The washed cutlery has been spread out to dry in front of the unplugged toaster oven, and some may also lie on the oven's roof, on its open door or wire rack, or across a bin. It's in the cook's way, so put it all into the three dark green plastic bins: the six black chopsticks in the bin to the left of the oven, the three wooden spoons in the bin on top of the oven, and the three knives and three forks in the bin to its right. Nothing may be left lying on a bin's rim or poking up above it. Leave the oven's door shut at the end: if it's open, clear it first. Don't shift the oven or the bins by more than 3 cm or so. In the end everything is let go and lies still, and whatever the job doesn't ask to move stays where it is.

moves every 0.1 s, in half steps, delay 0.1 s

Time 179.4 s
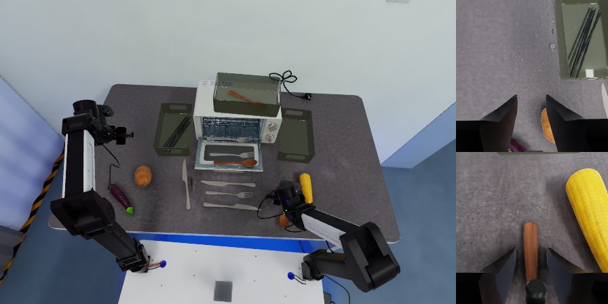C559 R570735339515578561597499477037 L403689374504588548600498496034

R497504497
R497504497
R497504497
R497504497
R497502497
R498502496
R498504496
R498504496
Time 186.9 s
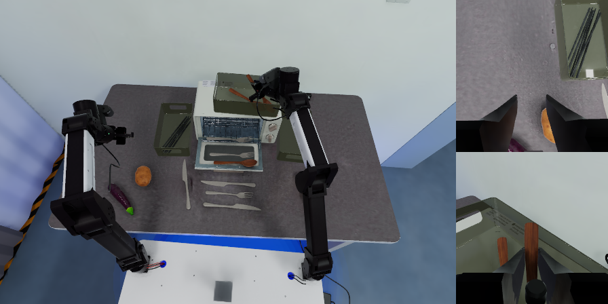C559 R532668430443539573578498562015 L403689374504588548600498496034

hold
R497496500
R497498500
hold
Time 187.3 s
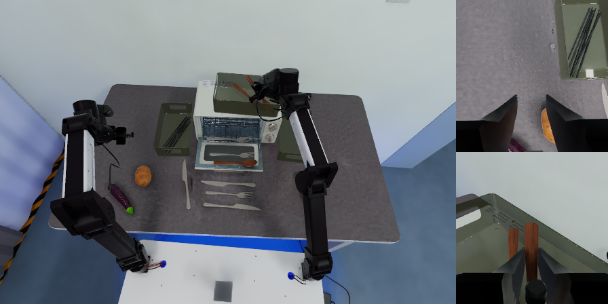C559 R532668430443539573578498562015 L403689374504588548600498496034

hold
hold
R497500500499498502523
R497500500499498502523
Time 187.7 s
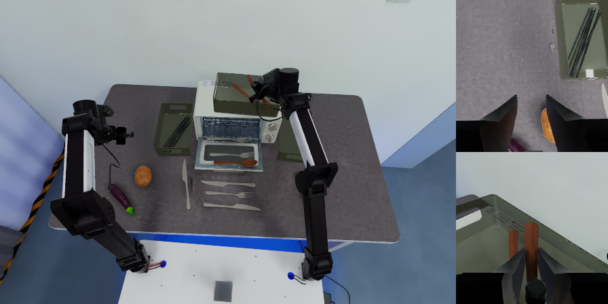C559 R531667430443538573578498562018 L403689374504588548600498496034

R499504502499498502518
R499512502
R500512503
R500512503
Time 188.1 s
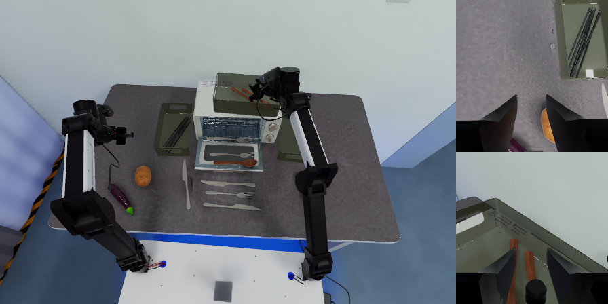C559 R531666430442537573578499563036 L403689374504588548600498496034

R502512501
R498498493
R497482485500498497500
R492464462499494494500
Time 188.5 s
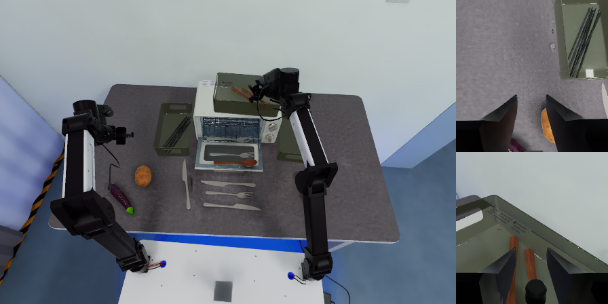C559 R531666429442538572578499563036 L403689374504588548600498496034

R485460446499490489500
R481472435497484485500
R479488431492482481500
R479502428489480478500
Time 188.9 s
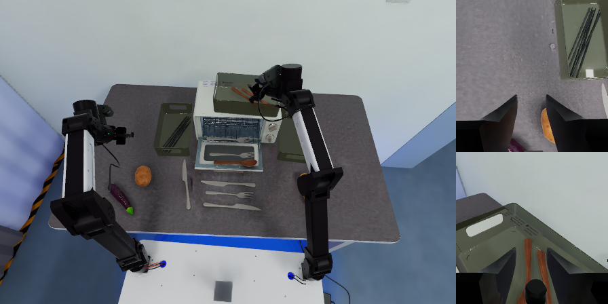C559 R528658419440543567572494569036 L403689374504588548600498496034

R477508427491480477500
R475510426491478477500
R477514427491478477500
R477528427487478474500
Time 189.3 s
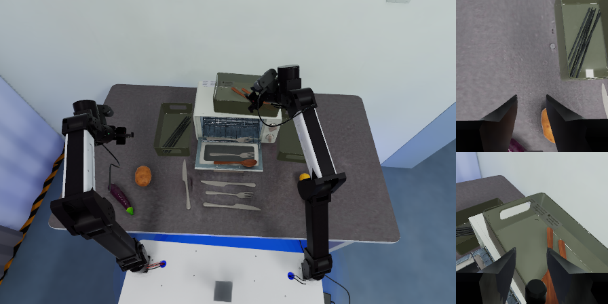C559 R524658406438555557562489578036 L403689374504588548600498496034

R477534430487478474500
R479544437487478474500
R482552444487476474500
R482560449487476474500
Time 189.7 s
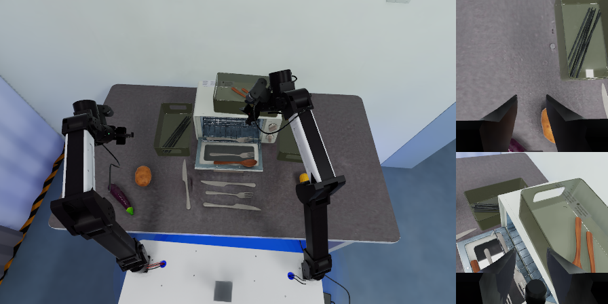C559 R519663395440566545550487585036 L403689374504588548600498496034

R482566452487478474500
R483572458486478476500
R483568460488478477500
R485568462488478477500
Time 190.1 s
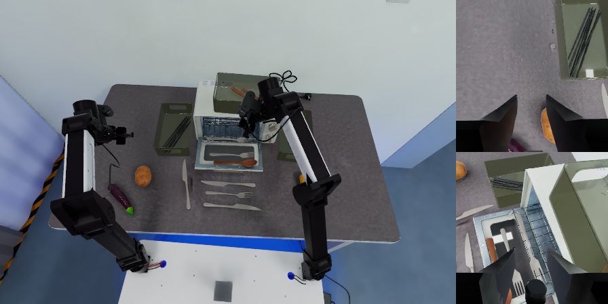C559 R515674387445577532536488592036 L403689374504588548600498496034

R485576465486478476500
R485578465485478477500
R487576466486480479500
R487576466486480479500
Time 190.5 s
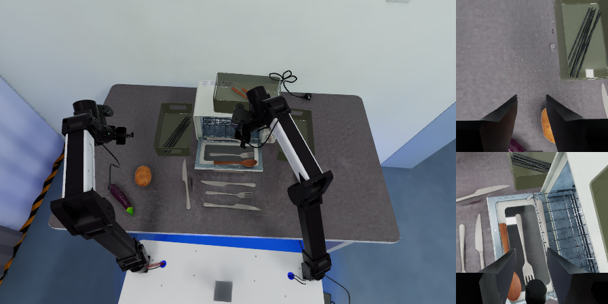C559 R512686381452586519523491597036 L403689374504588548600498496034

R487574469486480479500
R493550477490486487500
R496546479492488488500
R495544483493488489500
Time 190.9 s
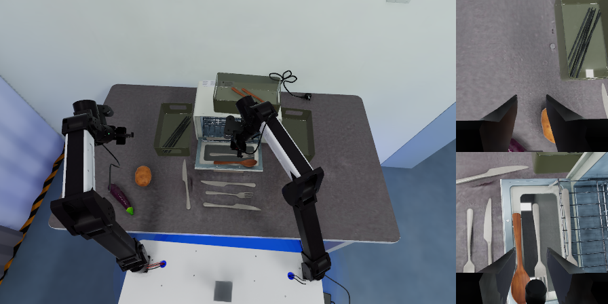C559 R509697376460591509512496599036 L403689374504588548600498496034

R493544484493488489500
R496534486494492492500
R499530489494494492500
R499528492495494493500
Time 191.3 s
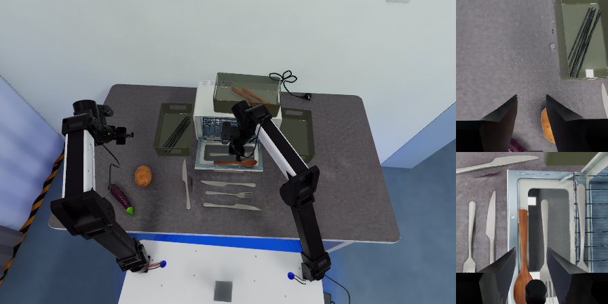C559 R508703374464593505507498600036 L403689374504588548600498496034

R499530489494494495500
R500526490495496496500
R498524493495496496500
R498520493497496497500
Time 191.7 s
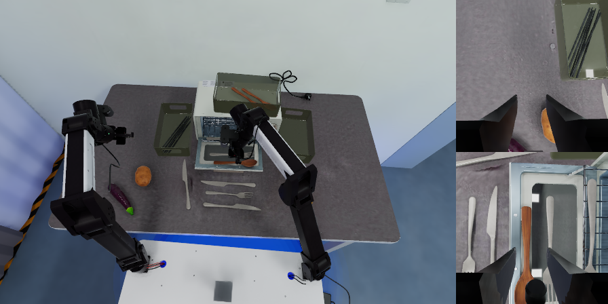C559 R508708373466594502505500600036 L403689374504588548600498496034

R498520493497496497500
R499520492495496496500
R499512494
R499510494
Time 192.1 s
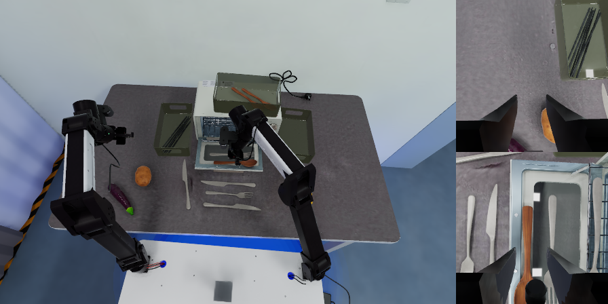C559 R508710373467594501504500600036 L403689374504588548600498496034

R502508494
R502506494
R502506494
R502506494
R502506494
R502506494
R502506494
R502508494
